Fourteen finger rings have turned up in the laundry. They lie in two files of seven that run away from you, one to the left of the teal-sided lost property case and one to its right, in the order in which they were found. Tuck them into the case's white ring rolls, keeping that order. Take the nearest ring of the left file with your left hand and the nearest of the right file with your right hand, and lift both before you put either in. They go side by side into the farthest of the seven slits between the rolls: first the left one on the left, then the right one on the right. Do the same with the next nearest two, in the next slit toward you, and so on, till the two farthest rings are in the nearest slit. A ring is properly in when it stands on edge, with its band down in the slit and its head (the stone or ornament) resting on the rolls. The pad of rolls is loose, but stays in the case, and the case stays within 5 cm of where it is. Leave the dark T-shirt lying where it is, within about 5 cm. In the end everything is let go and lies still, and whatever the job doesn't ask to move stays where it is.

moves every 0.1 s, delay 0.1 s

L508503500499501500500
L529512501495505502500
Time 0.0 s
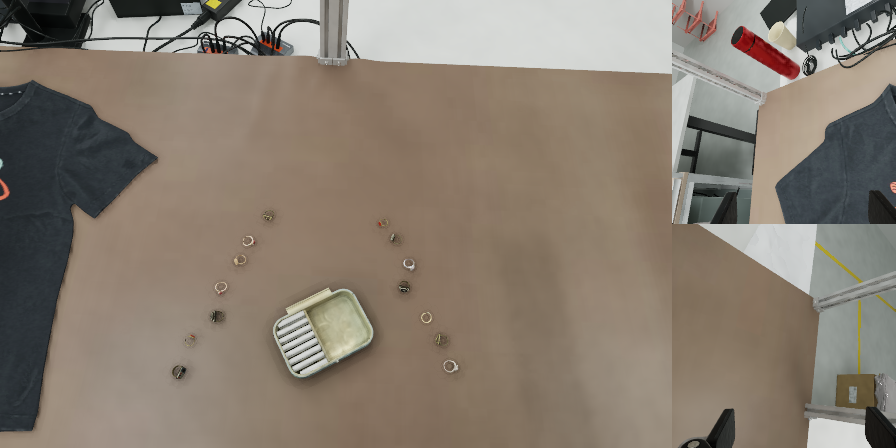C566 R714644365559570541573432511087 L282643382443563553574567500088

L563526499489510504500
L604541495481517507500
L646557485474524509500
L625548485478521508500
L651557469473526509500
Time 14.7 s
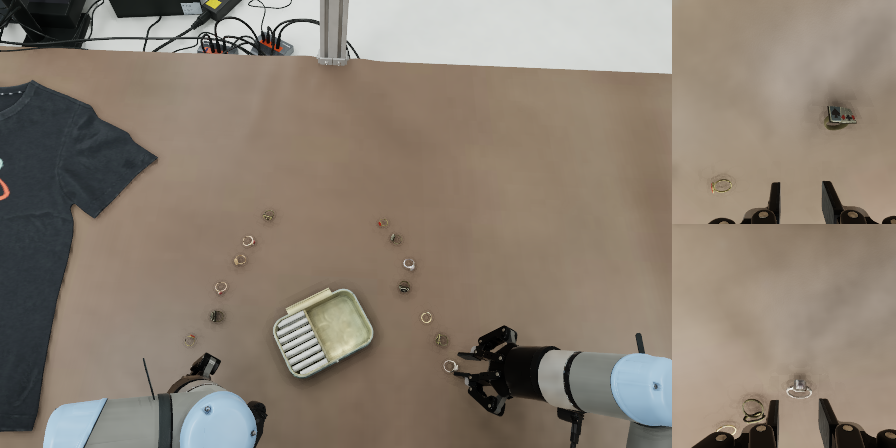C566 R557705274453587516468500405031 L442701263462590520454500411032

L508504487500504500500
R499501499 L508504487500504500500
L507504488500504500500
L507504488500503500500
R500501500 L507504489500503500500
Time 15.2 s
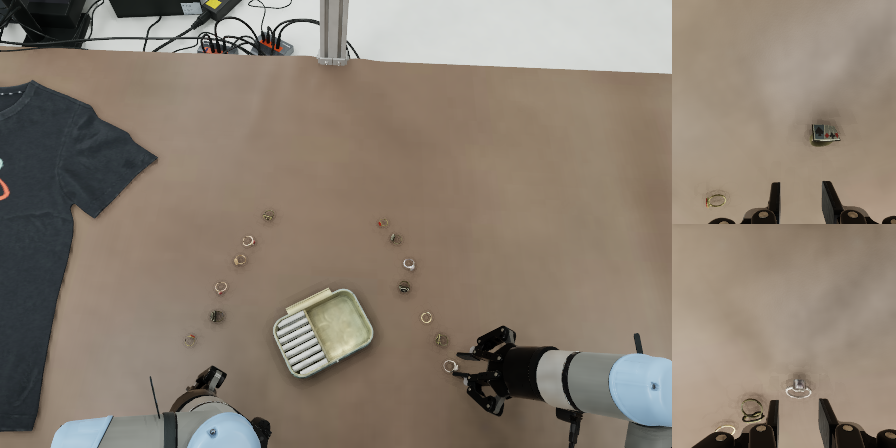C566 R556706274453587516468500405031 L443702260462590521450500413032

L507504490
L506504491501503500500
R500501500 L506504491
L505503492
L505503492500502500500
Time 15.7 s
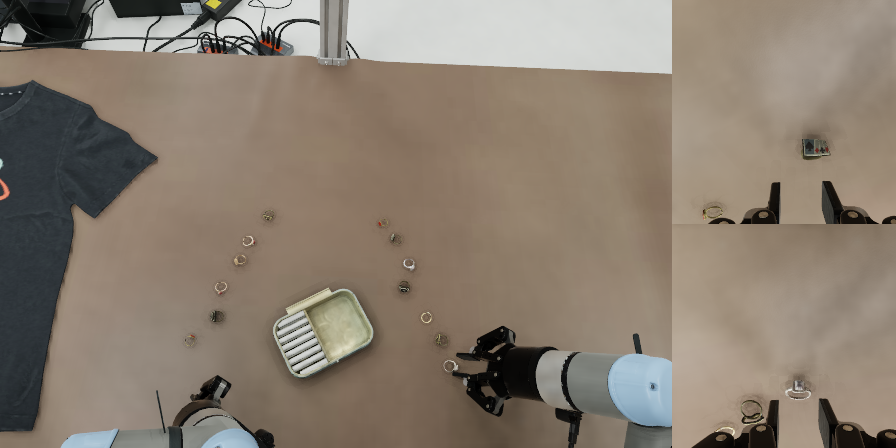C566 R556706274453587516468500405031 L445703257463590523448500414032

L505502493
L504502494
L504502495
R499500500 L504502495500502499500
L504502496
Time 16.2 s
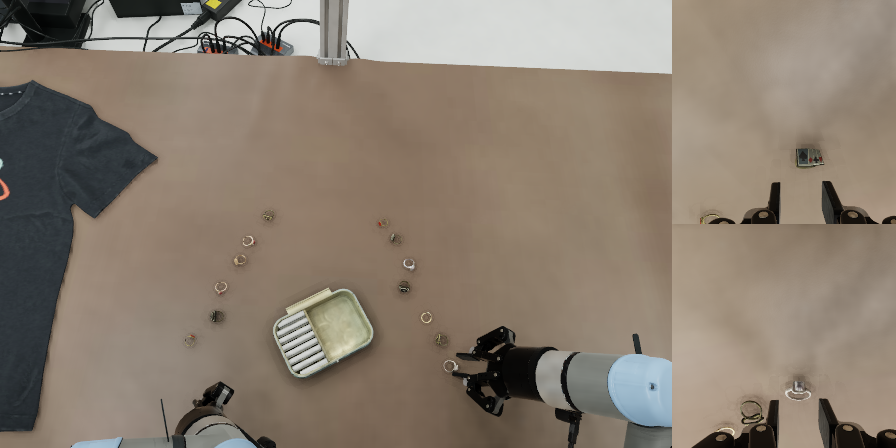C566 R556706274453587516468500405031 L446704255463590523447500415032

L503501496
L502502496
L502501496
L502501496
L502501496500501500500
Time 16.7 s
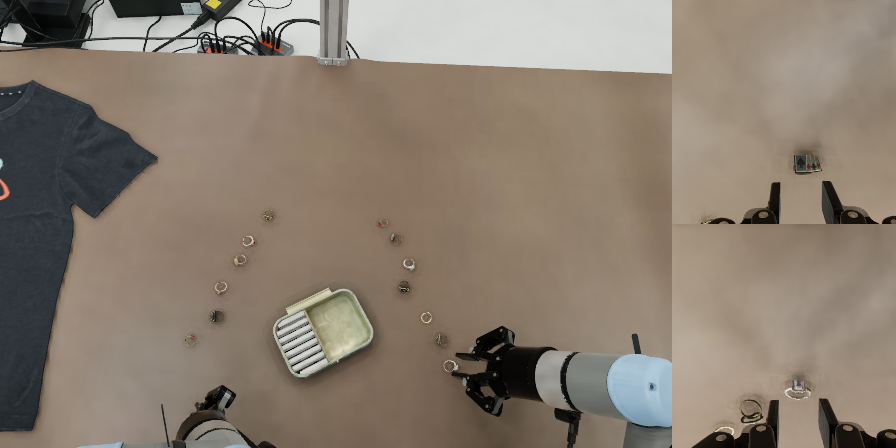C566 R556706274453587516468500405031 L446705254464590523446500416032

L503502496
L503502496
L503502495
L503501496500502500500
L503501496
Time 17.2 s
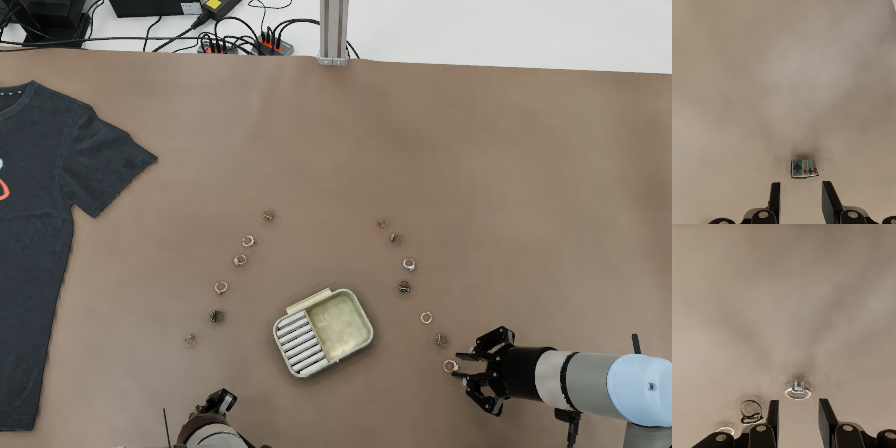C566 R556706274453587516468500405031 L447705253464590524445500416032

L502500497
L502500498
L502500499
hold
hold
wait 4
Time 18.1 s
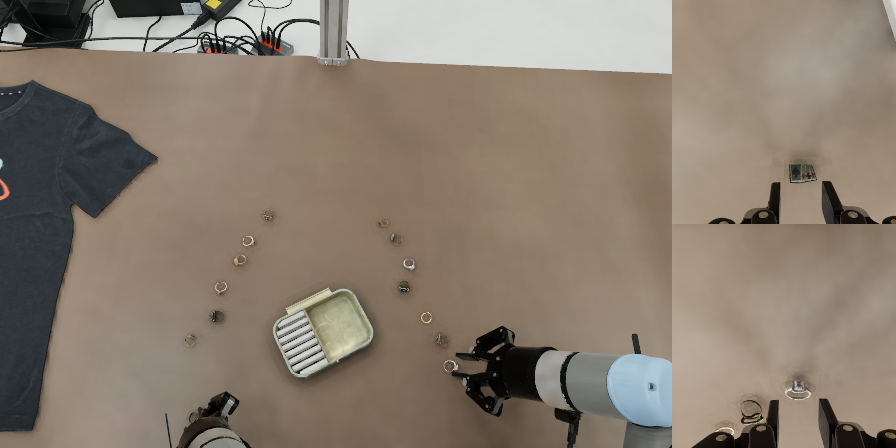C566 R556706274453587516468500405031 L448705253464590524444500417032

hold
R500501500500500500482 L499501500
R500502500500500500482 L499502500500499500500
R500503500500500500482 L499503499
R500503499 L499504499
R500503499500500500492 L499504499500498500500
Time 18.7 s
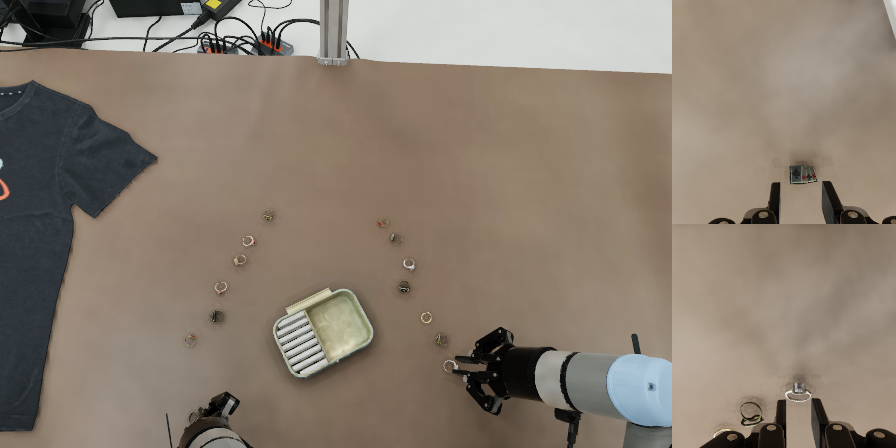C566 R556707274453587516468500405012 L448706253464590524445500417032

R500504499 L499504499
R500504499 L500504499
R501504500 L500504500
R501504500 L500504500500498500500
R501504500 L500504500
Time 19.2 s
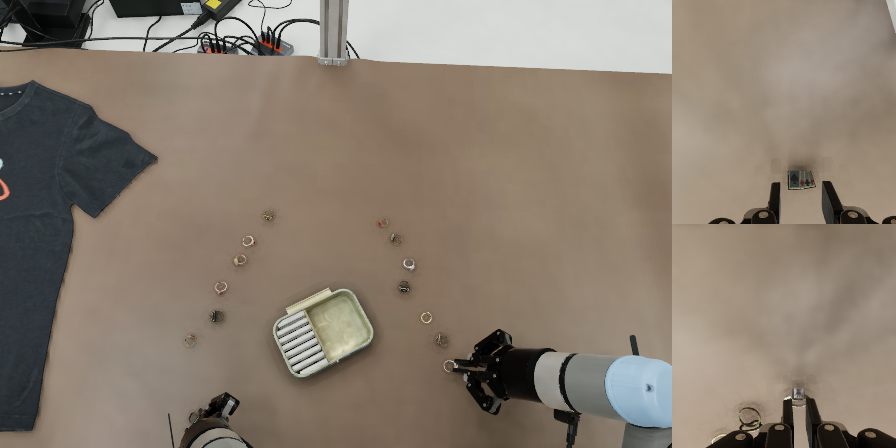C566 R556708273454587516468500405012 L447707252464590524446500416032

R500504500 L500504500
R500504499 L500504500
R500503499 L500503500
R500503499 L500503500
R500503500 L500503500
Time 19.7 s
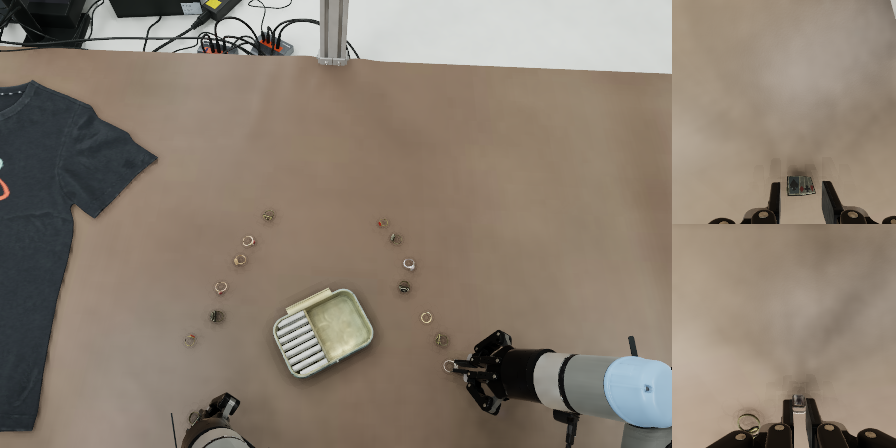C566 R557709273454587516468500405012 L448708252464590523447500415032

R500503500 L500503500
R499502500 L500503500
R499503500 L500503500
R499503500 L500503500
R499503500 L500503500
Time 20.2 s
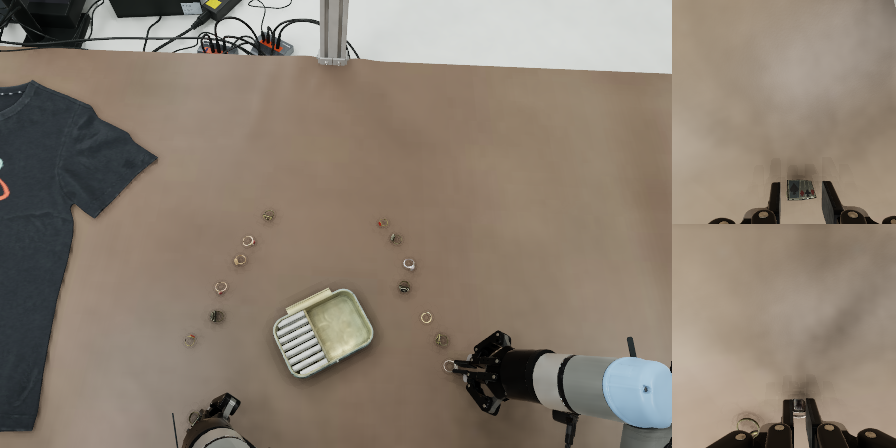C566 R557710273454587516468500405012 L448709252464590523447500415032

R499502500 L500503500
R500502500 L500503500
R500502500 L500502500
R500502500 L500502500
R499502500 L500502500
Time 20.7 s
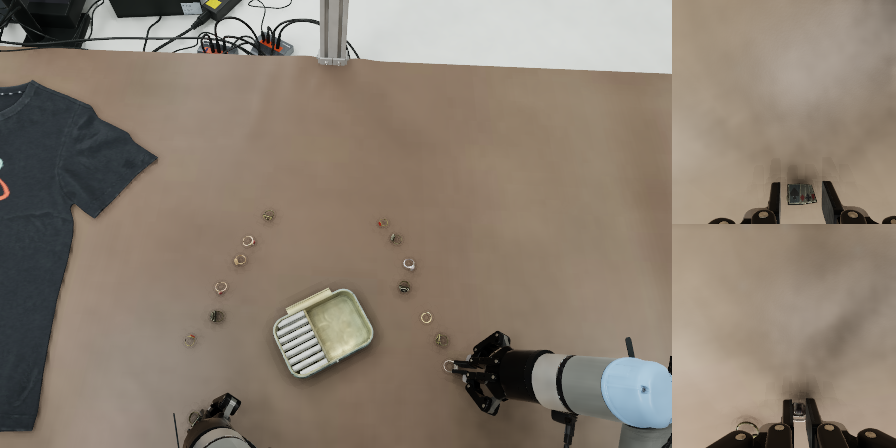C566 R557711273454587516468500405012 L448710252463590523447500415032

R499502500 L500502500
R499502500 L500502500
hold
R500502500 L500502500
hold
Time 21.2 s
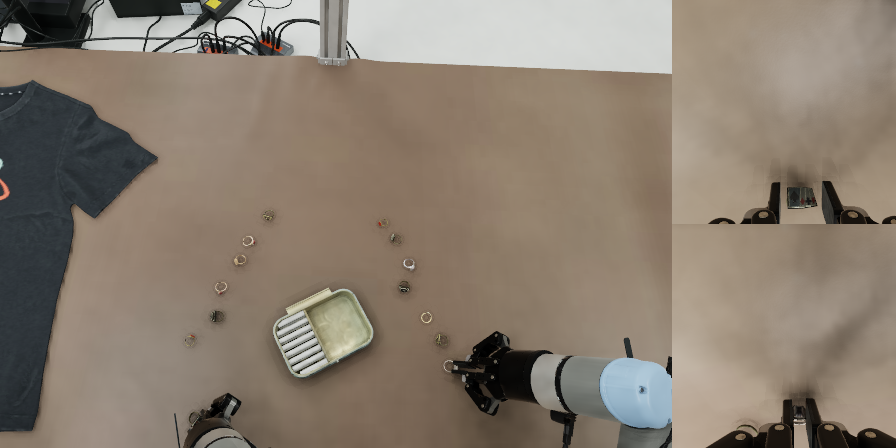C566 R557711273453587516468500405012 L448711252463590523447500415032

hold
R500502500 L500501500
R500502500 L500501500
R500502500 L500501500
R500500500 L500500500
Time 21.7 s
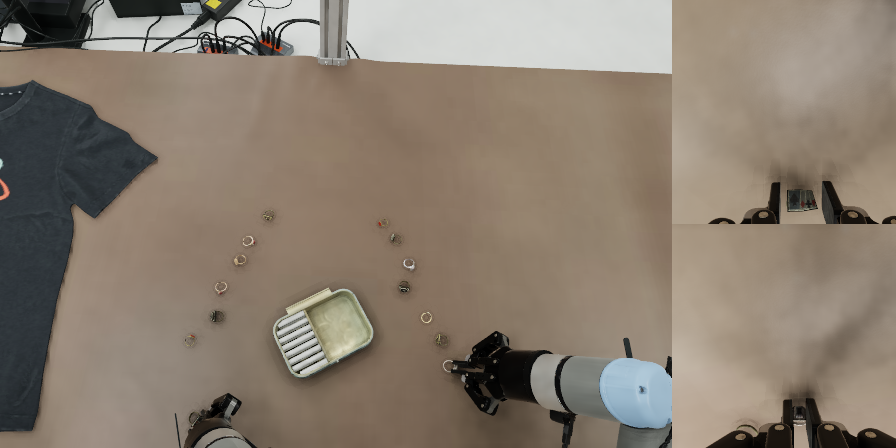C566 R556711273453587516468500405012 L448711252463590523447500415032

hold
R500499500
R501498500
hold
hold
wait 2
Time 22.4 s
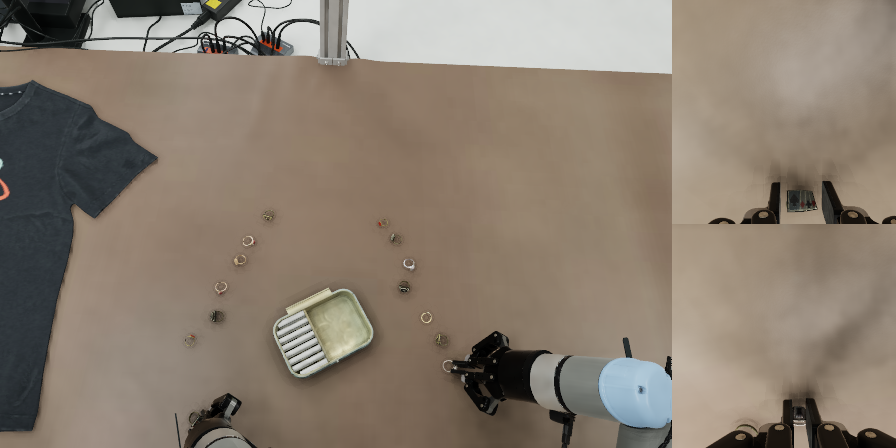C566 R557711273453587516468500405012 L448711252463590523447500415032

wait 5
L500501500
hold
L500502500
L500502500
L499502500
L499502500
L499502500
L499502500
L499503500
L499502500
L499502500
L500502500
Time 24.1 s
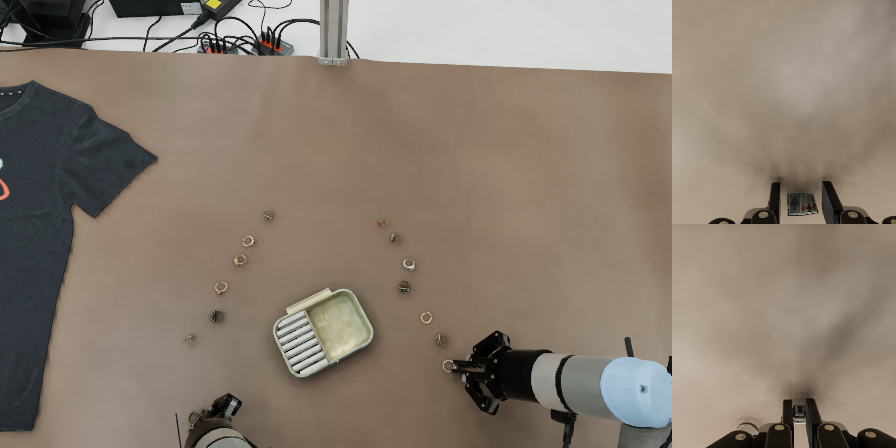C566 R557711273453587516468500405012 L448712252464590523447500415032

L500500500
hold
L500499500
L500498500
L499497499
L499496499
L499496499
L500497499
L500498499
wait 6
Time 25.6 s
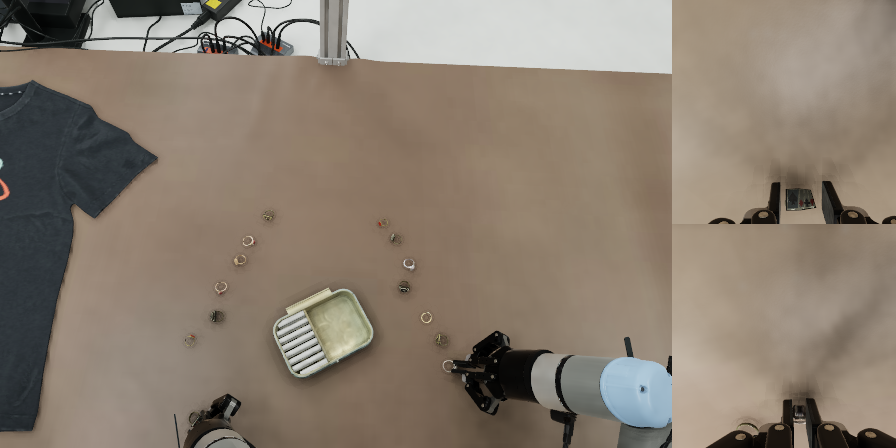C566 R557711273453587516468500405012 L448711252464590523447500415032

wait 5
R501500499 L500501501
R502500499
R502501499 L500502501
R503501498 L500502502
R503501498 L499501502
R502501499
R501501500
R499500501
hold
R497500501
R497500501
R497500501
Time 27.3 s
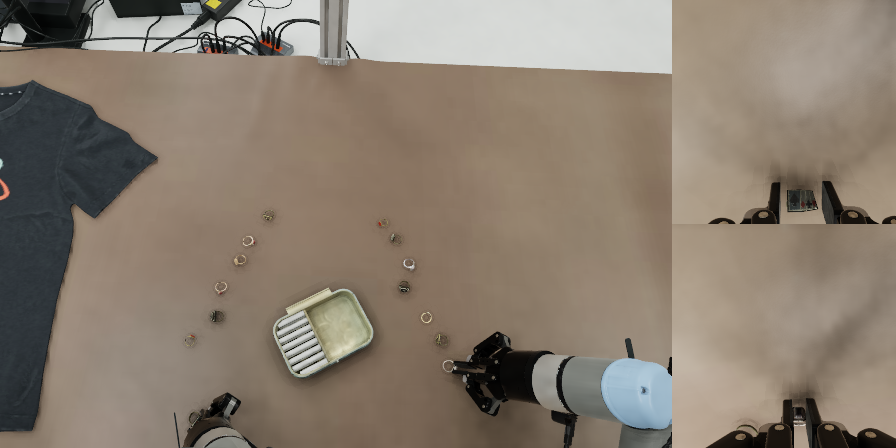C566 R557711273453587516468500405012 L447711252463590523447500415032

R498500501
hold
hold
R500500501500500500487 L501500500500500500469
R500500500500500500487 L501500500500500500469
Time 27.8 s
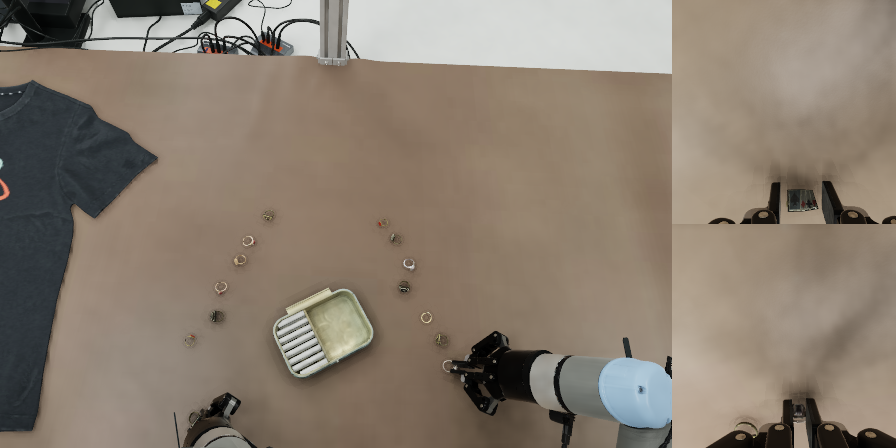C566 R556711273453587516468500405012 L447711252463590523447500415032

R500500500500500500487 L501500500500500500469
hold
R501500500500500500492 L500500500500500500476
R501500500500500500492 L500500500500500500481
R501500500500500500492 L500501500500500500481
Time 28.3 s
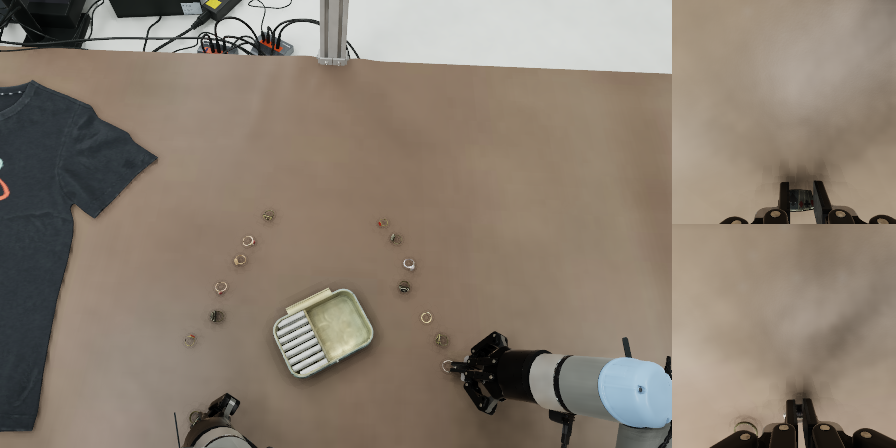C566 R556711273453587516468500405008 L447711252463590523447500415020

L500501500500500500481
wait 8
R499495501 L500494501
R498489501 L501488501
R491481503505494499492 L507478509497501498490
R483474506511488497492 L514470516493502495490
R472468510515482495492 L522464525490503493490
R464463513518478494492 L528460532488504492490
R457461514520476493492 L532458536487505491490
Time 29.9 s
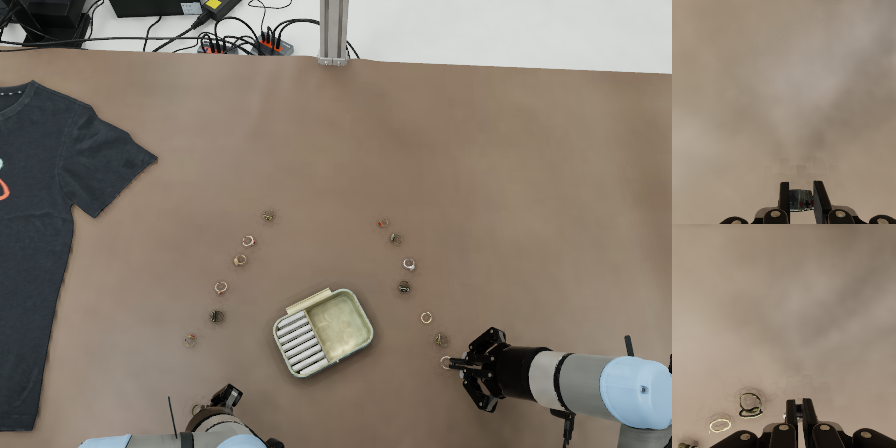C566 R552705275454587519478509403008 L451704257467593518445497416020

R453459515520475492492 L535457539487505491490
R460465513521475491492 L530464533486506490490
R467472510521475491492 L525472527486506490490
R474479508521475491492 L519480521486506490490
R478485507520475490492 L516485517487505490490
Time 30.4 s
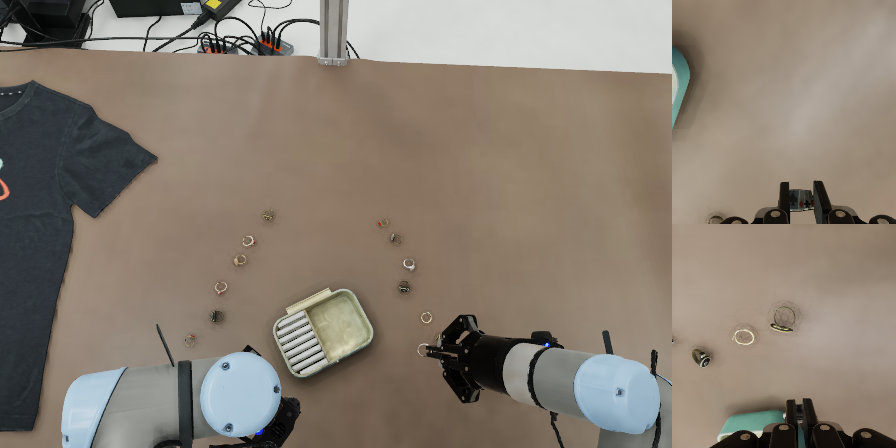C566 R541695279456586526505531405008 L460694266477597506440491420020

R480488506520475490492 L514490515487505490490
R481491506520475489492 L514493514487505489490
R481492505520475489492 L514495514487505489490
R481493505520475489492 L514497514487506489490
R481494505520475488492 L514499514487506489490
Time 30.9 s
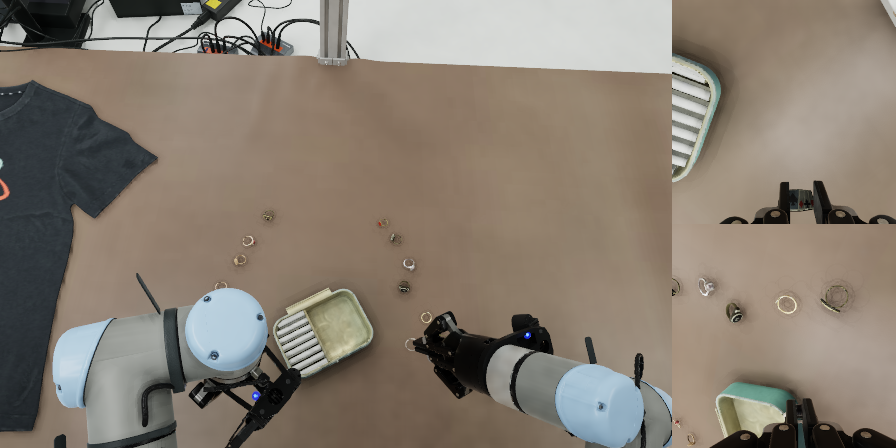C566 R536692281458585533533548418008 L464691271487599493435487425020

R481495505520475488492 L513501514488506489490
R481497505520476487492 L513502514488505489490
R481498506520476487492 L513503514488505489490
R482500506519476486492 L513504514488505488490
R482501506519476486492 L513504514488505488490
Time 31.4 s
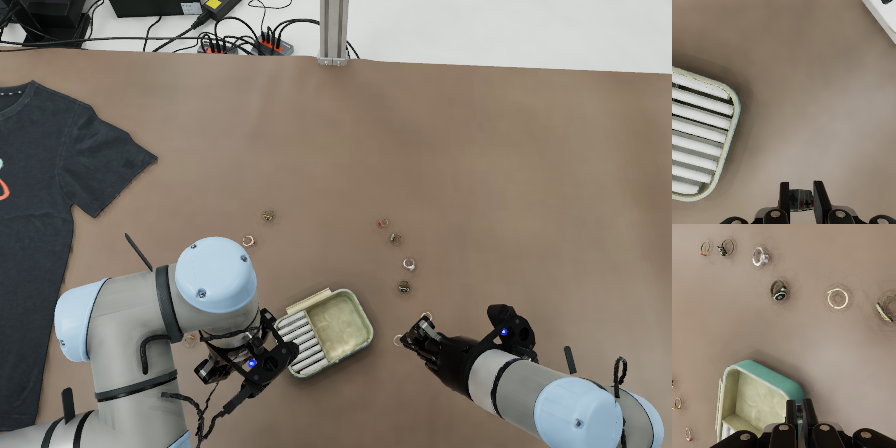C566 R531691283459583539555556439008 L467692274497598482430485430020

R482502505519476485492 L513505514488505488490
R482502505519476485492 L513505514488505488490
R482502505519477484492 L513505514488505488490
R482502505519477484492 L513504514488505488490
R482502506519477484492 L513504514489505488490
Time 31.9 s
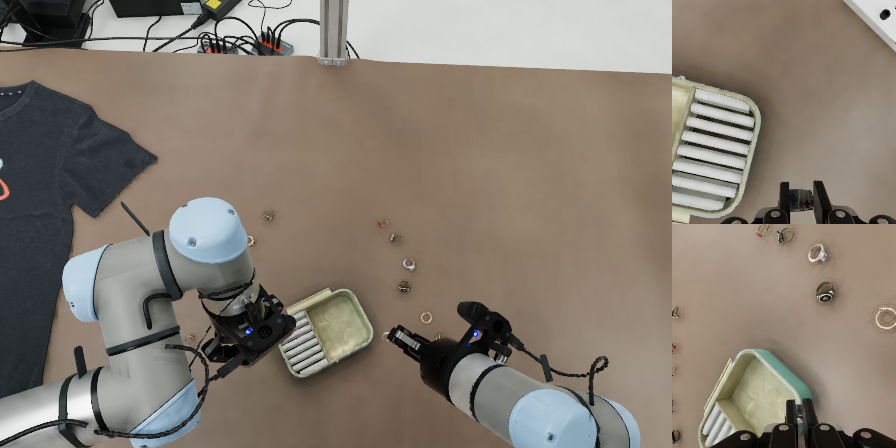C566 R526692285462580546578555469008 L471694279509595469424486436020

R482502506518477483492 L512504514489505487490
R482502506518477483492 L512504514489505487490
R483502505518478483492 L512504513489505487490
R487501504514483487492 L509503510492504490490
R487501503513484487492 L509503510492504491490
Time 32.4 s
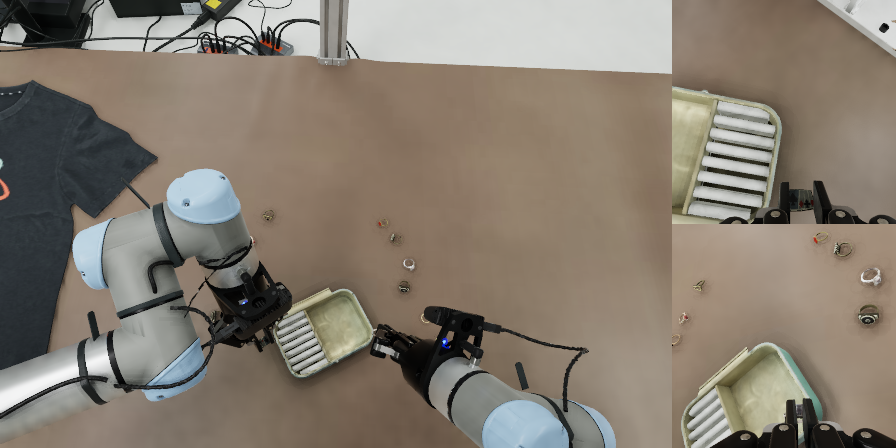C566 R521692287464577552590543499008 L475695283519588457419489442020

R488501503512485488492 L509503509493503491490
R488501503511486488492 L508503509493503492490
R488501503511487488492 L508502509494503492490
R489501503510487489492 L507502508494503492490
R489501502510488489492 L507502508494502492490
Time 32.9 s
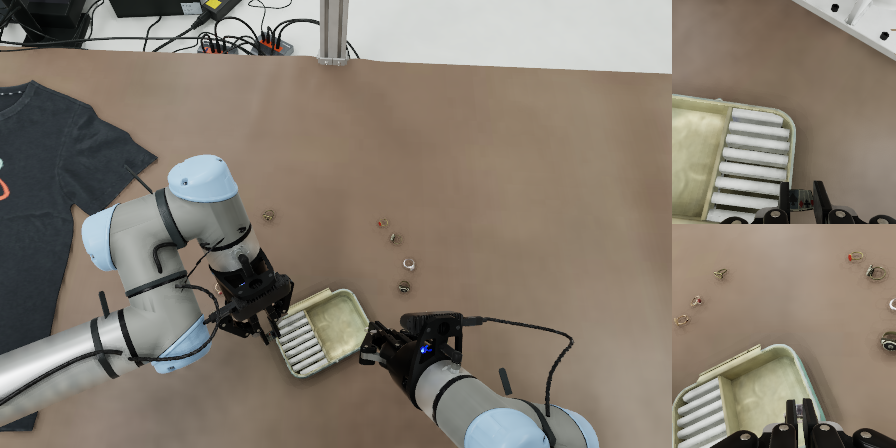C566 R518692288465575556594531517008 L477696285524583450417492445020

R491501502509489490492 L506502507495502493490
R491501502508490491492 L506502507495502494490
R492501502507491492492 L505501506496502494490
R492501501506492493492 L505501506496502495490
R493500501506493493492 L505501505496501495490
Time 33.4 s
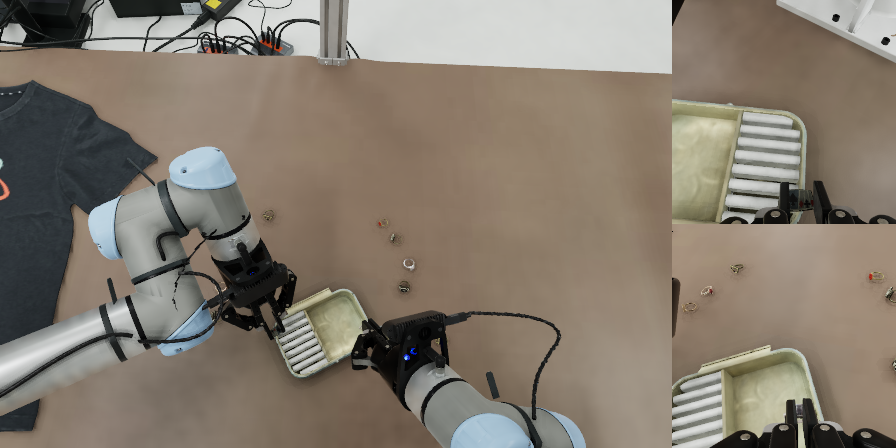C566 R515693289466573559594520529008 L479697287529579446415495447020

R493500501506493494492 L504501505497501495490
R494500501505494494492 L504501504497501496490
R495500500504495495492 L503500504498501497490
R495500500504495496492 L503500503498501497490
R495500500503496496492 L503500503498501497490
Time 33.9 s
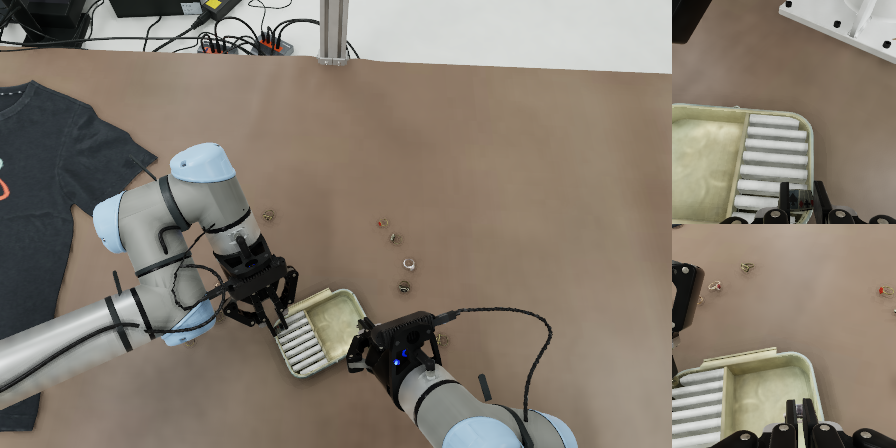C566 R514693289467572561592512536008 L480698288531576443414497448020

R495500500503496496492 L503500503498501497490
R494500500504496496492 L503500503498501497490
R495500500504496496492 L503500503498501497490
R495501500504495495492 L503500504498501497490
R495501501504495495492 L503500504498501497490
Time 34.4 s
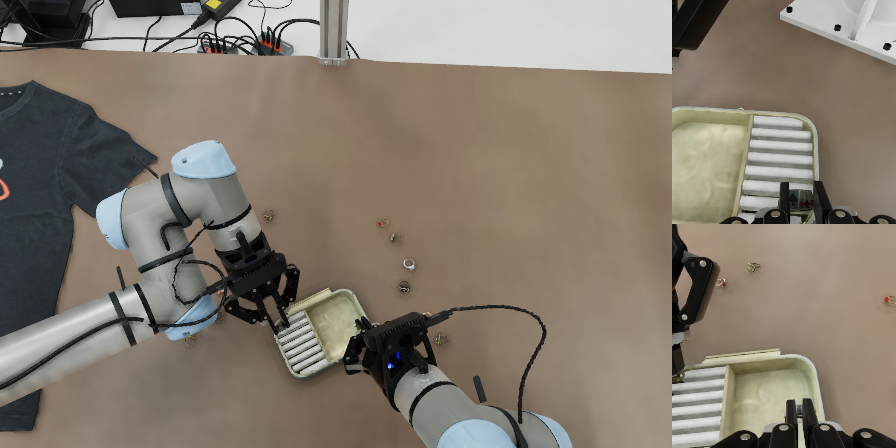C566 R513693290467571562591507540008 L481698289533573441414498449020

R495500501503495496492 L503500504498501497490
R495500501503495496492 L503500503498501497490
R495500500503496496492 L503500503498500497490
R496500500502497497492 L502500502
R497499500 L501500502
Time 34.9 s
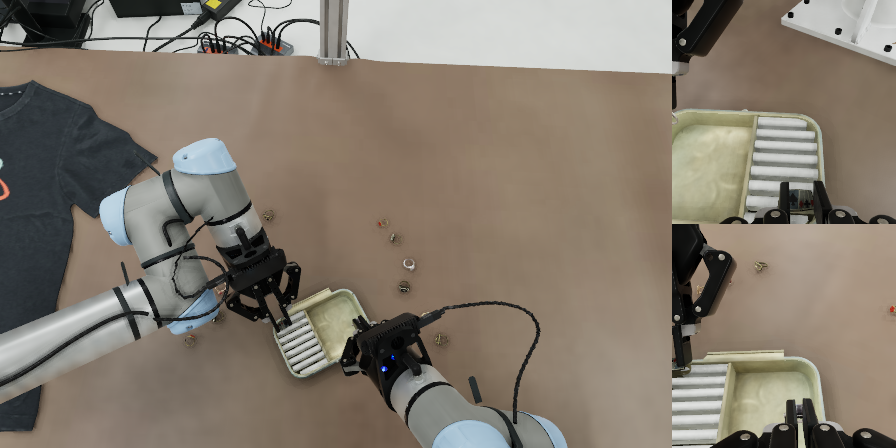C566 R512693290468571563589501545008 L482698290535571439413499450020

R498500499
R498500499
R498500499
R498500499
hold
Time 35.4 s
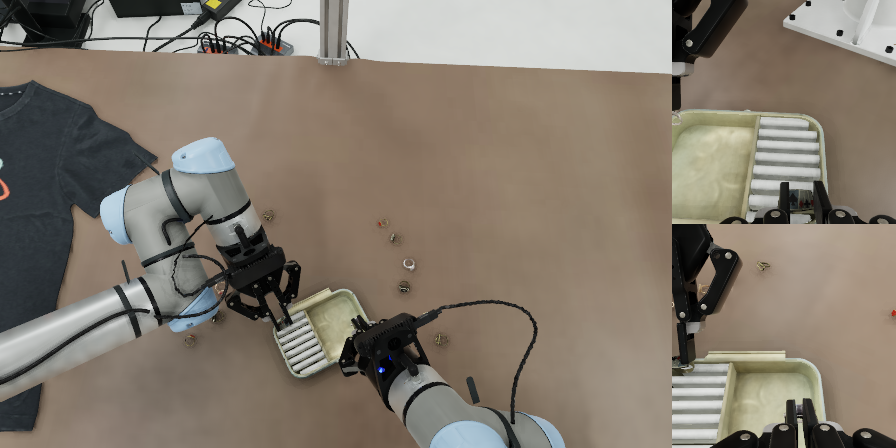C566 R511693290468571563589500546008 L482698290536571439414500450020

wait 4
L501501500
L501502500
L501503500
L502504500
L502504500
L502504499
L502505499
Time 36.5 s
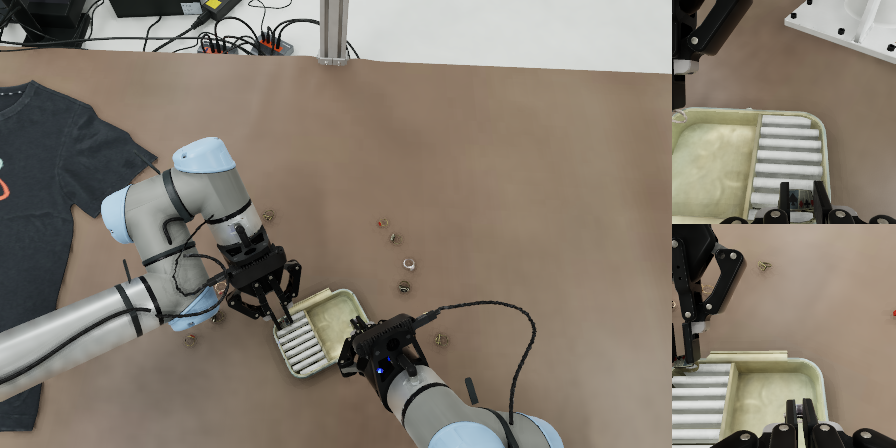C566 R511693290468571563589500546008 L482699291536571439414500450020

L501504499
L501504499
L501504499
L501505498
L501505498
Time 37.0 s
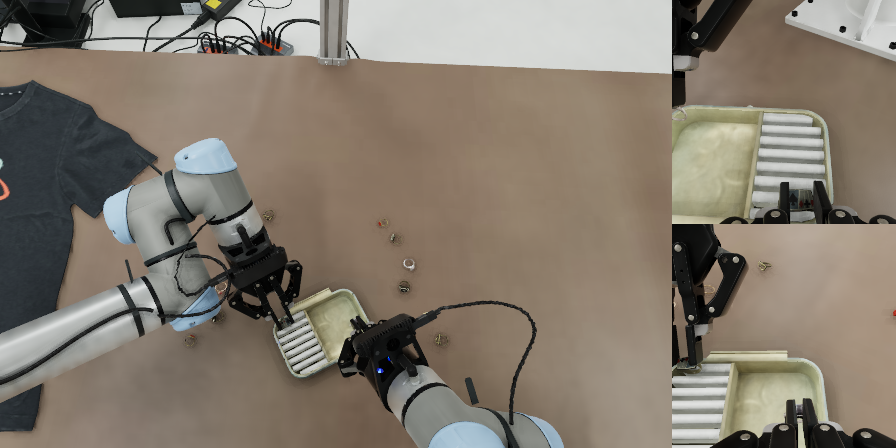C566 R511693290468571563589500546008 L483700291536571439414500450020

L500505498
L500504498
L500504499
L500505499
L500505499
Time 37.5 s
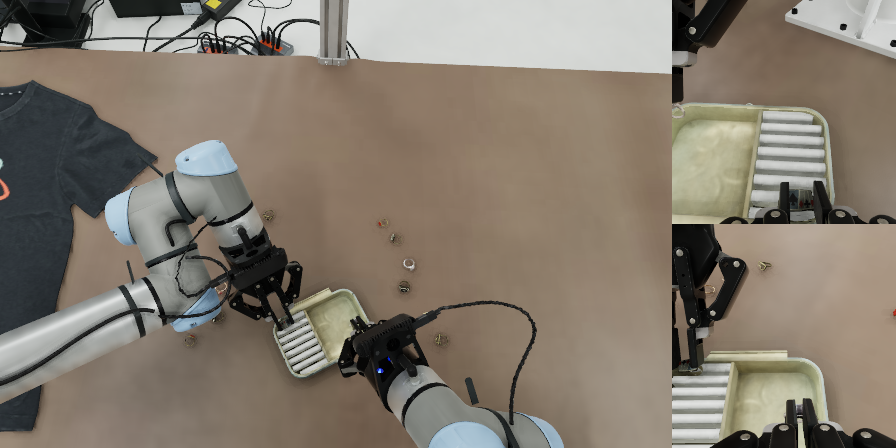C566 R511693290468571563589500546008 L483701291536571439414500450020

L501505498
L501505498
L501504498
L500503498
L500503499
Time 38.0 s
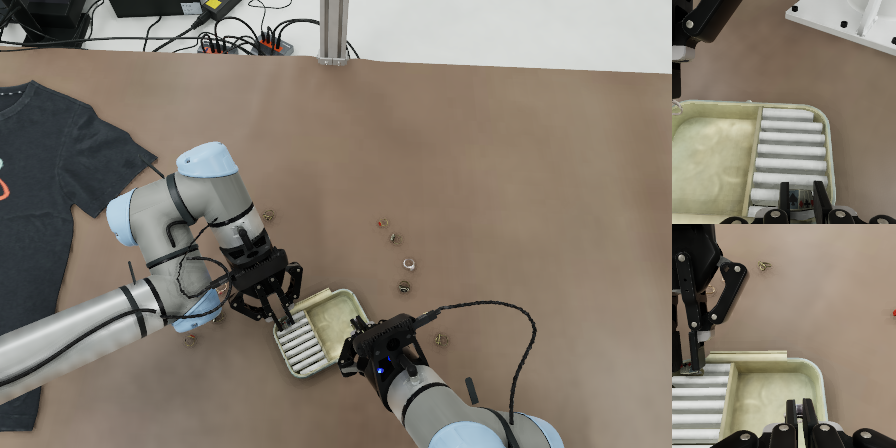C566 R511693290468571563589500546008 L483702291536571439414500450020

L500502499
L500502499
hold
hold
hold
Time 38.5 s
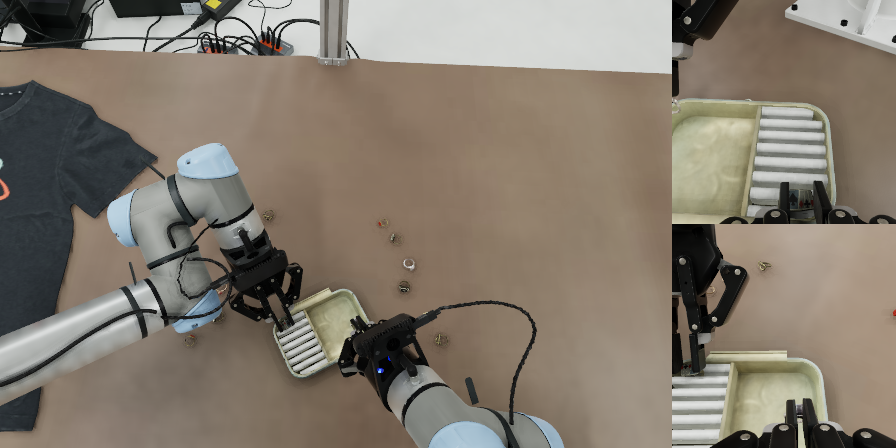C566 R511693290468571563589500546008 L483703291536571439414500450020

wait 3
R498497500 L500499500500501500514
R495495500 L500499500500501500506
R490492500 L500499500500501500506
R486488501 L501499500500500500506
R485488501 L499493500500500500506
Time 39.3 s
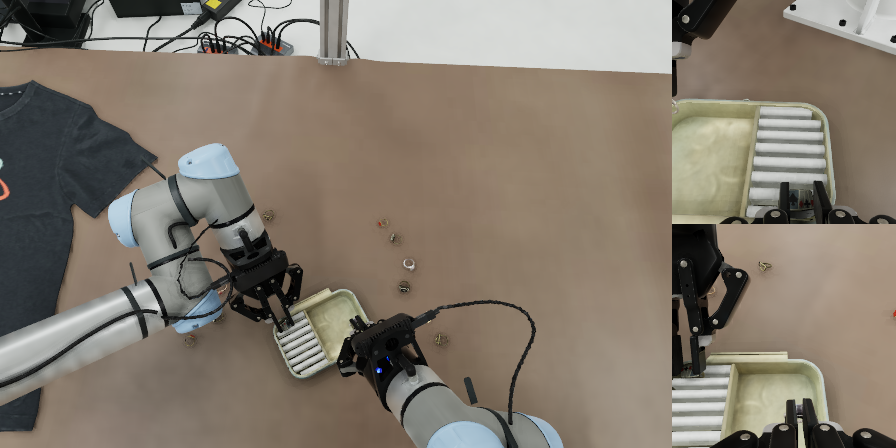C566 R510692290468571563589500546008 L483702290535571438413500450031

R486489501 L498488500500500500495
R487490500 L496484500
R490493500 L490484501500498502500
R492494500 L486484501500497504500
R493496500 L483484500500496506500
